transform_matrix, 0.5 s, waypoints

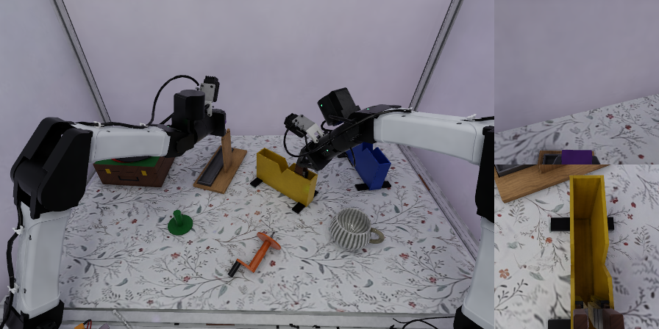R 420 -131 161, 41 46 -79, 76 -65 2, 17. L 559 103 226, 92 -31 -25, -31 -95 3, 17. Camera -166 -6 654, 76 3 -65, 3 -100 -2
right matrix: 0.499 0.762 0.412 0.420 0.609 -0.647 0.460 -0.131 0.617 0.022 -0.787 0.161; gripper: 0.017
left matrix: 0.248 -0.311 0.917 0.559 -0.055 -0.950 -0.307 0.103 0.967 0.026 -0.253 0.226; gripper: 0.017

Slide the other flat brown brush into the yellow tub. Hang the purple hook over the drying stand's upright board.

right matrix: 0.112 0.935 0.336 0.350 0.914 -0.229 0.334 -0.079 0.389 0.270 -0.881 0.197; gripper: 0.036
left matrix: 0.289 -0.310 0.906 0.559 -0.078 -0.951 -0.300 0.093 0.954 0.016 -0.299 0.196; gripper: 0.000
